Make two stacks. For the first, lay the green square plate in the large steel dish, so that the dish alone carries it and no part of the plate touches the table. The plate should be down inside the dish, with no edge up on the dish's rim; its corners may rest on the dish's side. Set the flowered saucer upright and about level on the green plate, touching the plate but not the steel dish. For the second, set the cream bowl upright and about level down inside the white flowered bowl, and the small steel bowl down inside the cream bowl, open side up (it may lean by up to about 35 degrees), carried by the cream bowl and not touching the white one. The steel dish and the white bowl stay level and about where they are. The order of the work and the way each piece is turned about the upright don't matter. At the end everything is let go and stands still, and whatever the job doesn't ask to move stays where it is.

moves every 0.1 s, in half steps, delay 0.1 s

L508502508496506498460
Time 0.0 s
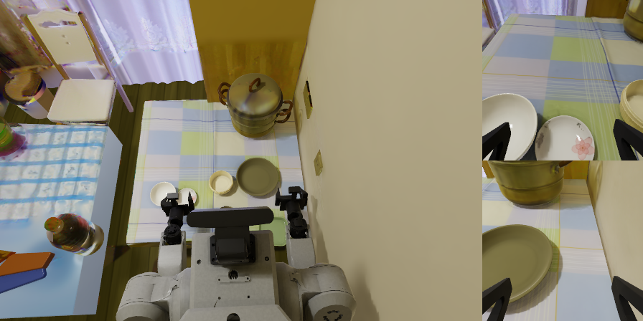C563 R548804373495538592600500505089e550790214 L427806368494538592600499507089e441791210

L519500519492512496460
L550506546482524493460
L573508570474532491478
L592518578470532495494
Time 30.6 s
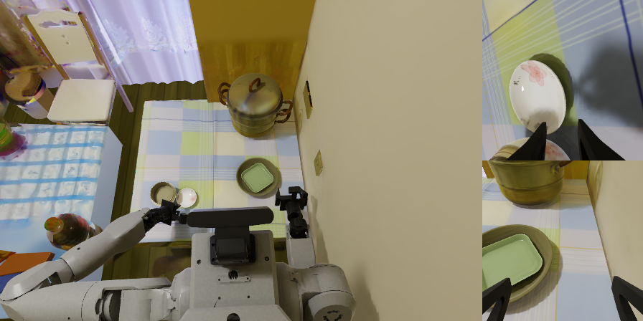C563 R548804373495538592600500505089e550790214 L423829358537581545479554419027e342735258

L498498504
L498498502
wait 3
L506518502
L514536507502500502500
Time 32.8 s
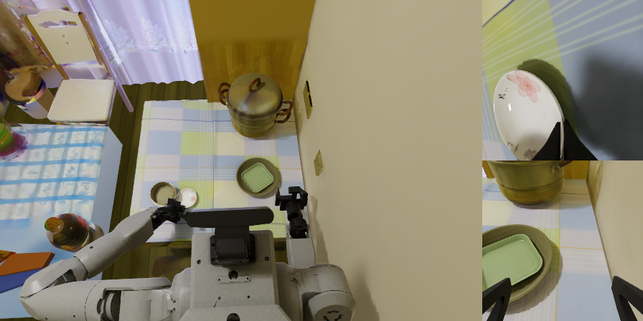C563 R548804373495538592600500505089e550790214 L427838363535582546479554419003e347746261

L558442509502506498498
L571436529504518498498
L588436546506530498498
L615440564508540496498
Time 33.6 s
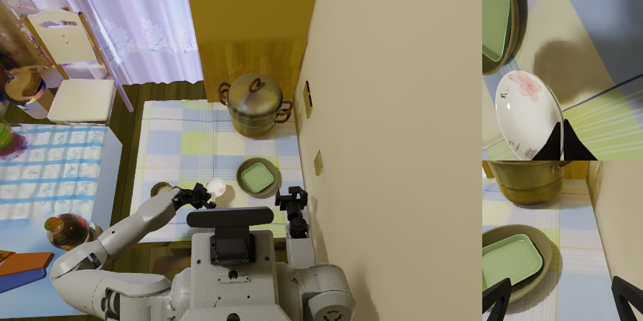C563 R548804373495538592600500505089e550790214 L460822372549581532454555430003e359760278

L576486540502520498498
L570478533504518496498
L582482544504516496498
L562488535504510498498
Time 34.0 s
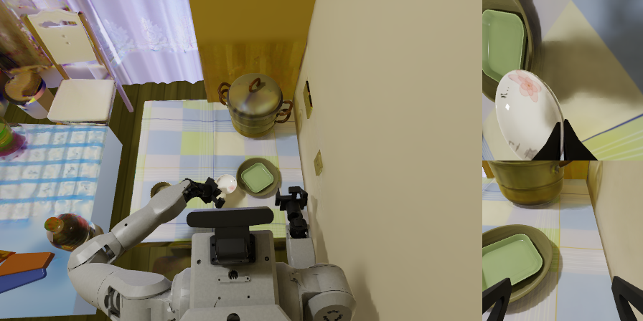C563 R548804373495538592600500505089e550790214 L473822377553581525446556437003e368766286

L572496543502510500498
L567490531502510498498
L582496540502506498498
L563496531
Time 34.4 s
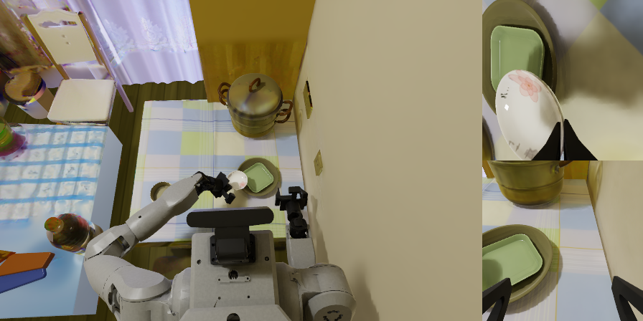C563 R548804373495538592600500505089e550790214 L485823383554581522442555440003e378771295

L572504539500502498498
L561502527
L561504531
L567502529
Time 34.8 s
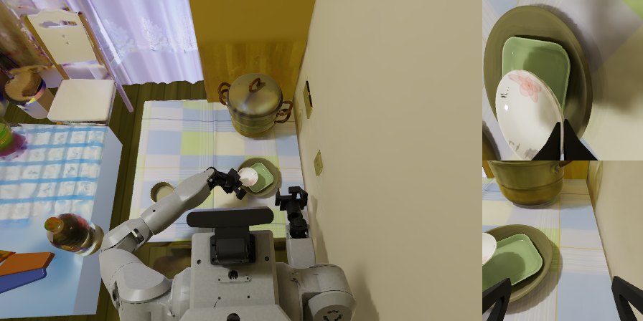C563 R548804373495538592600500505089e550790214 L497825387555581520441555441003e388775302

L551504528e555518523
L541498522500498500498e545516516
L522494511
L508496506
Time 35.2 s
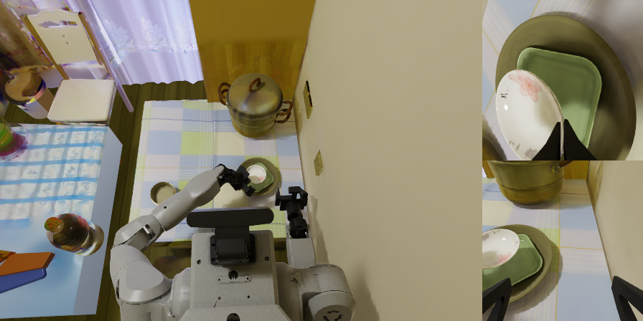C563 R548804373495538592600500505089e550790214 L507826391555581520441555441003e397778306

L500498504
L496498504
L496498504
L496498506
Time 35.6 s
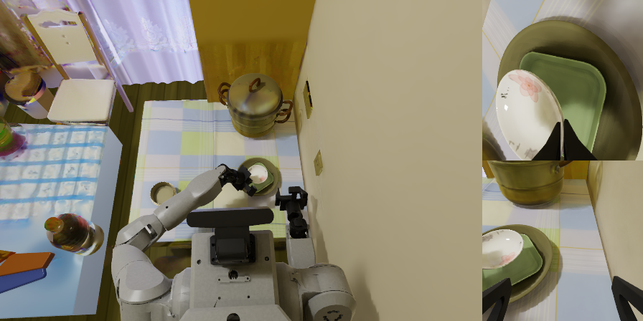C563 R548804373495538592600500505089e550790214 L508826391555581520441555441003e398779306

L498498504
L498498504
L498498502
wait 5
L504510508
L509520514500502498498
L510538510
L512542503
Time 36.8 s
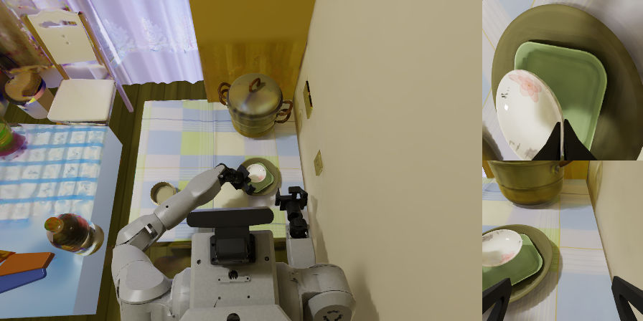C563 R548804373495538592600500505089e550790214 L506829394555581521442555440003e399779306

L510538494
L508532494
L508518494498500500514
L510506494498500498512
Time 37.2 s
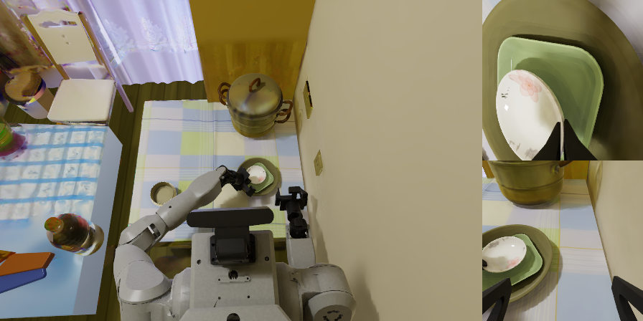C563 R548804373495538592600500505089e550790214 L506836395555581521441555441004e401780306

L510498496500502498509
L508498496
L506500494
L506502494
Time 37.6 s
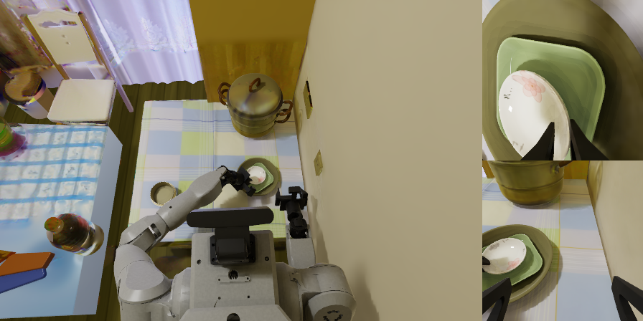C563 R548804373495538592600500505089e550790214 L507836395555581521442556441013e401780306

L506500494
L504500496
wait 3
L490486496
L480470493
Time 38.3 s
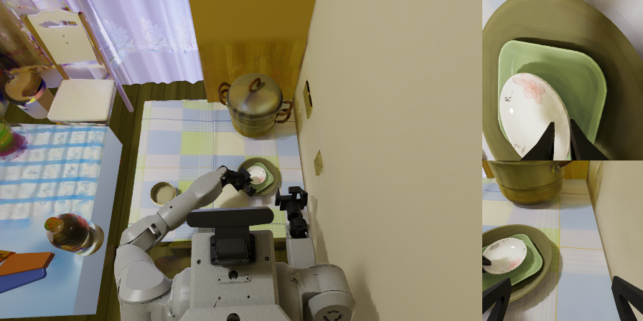C563 R548804373495538592600500505089e550790214 L508835394556580521442556441013e401780306

L465446488500500500540
L442434491500498502540
L438430493500496502540
L444430491500498502540
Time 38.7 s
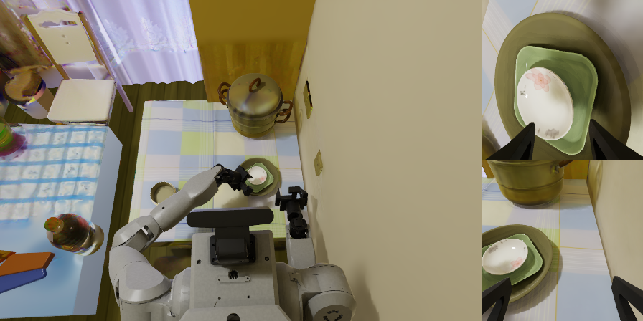C563 R548804373495538592600500505089e550790214 L503824391557580520441556441053e395778305

L460448492502500502531
L472464495502498502515
L482484501
L490496504
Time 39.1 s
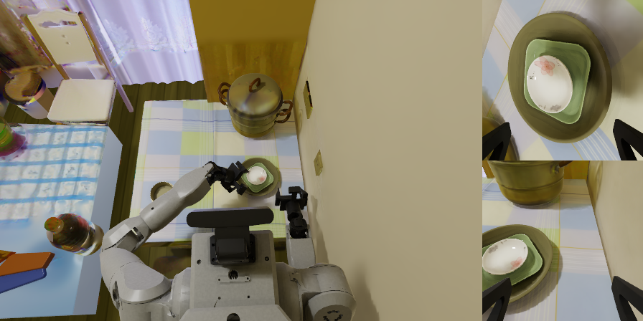C563 R548804373495538592600500505089e550790214 L497815389556580520441556441089e388774303

L494498504
L494498504
L494498504
L494500504
hold
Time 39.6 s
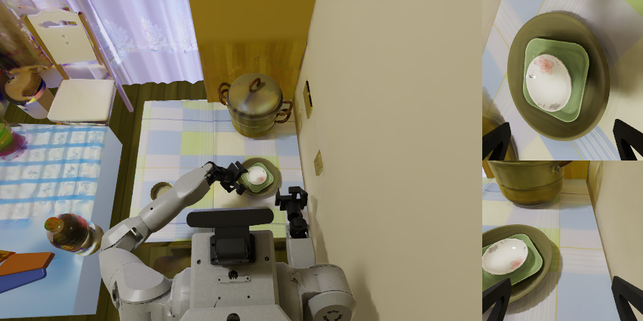C563 R548804373495538592600500505089e550790214 L496815389556580520441556441089e387774303

hold
hold
hold
hold
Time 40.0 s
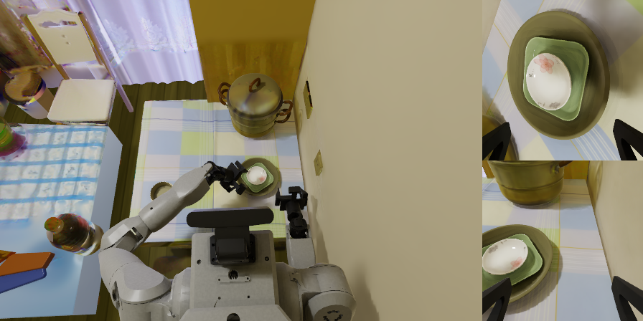C563 R548804373495538592600500505089e550790214 L496815389556580521441556441089e387774303

hold
hold
hold
hold
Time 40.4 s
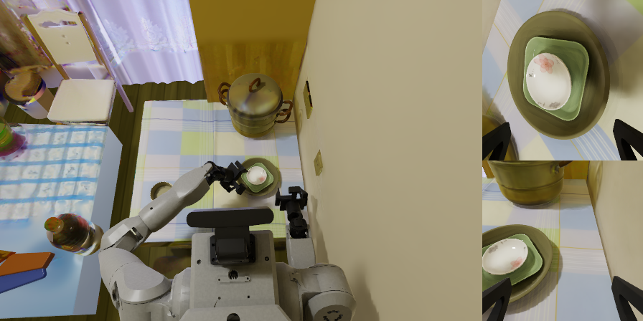C563 R548804373495538592600500505089e550790214 L496815389556580521441556441089e387774303

hold
hold
hold
hold
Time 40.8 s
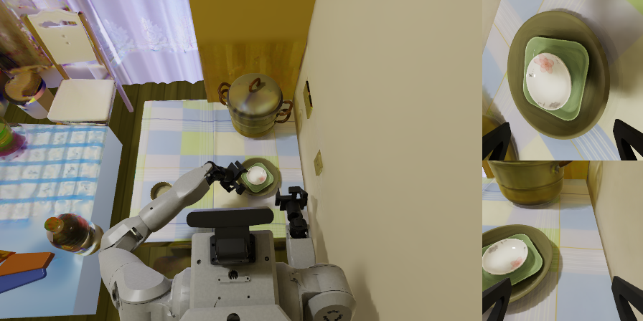C563 R548804373495538592600500505089e550790214 L496815389556580521441556441089e387774303

done
